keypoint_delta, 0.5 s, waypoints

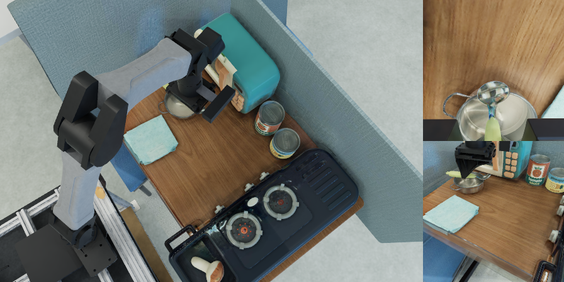R -88 842 395, -1 100 -1, -62 -2 -78, 18. Camera 889, 0 95 30, 100 0 0

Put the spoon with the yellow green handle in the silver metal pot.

R500500500518500523482500478
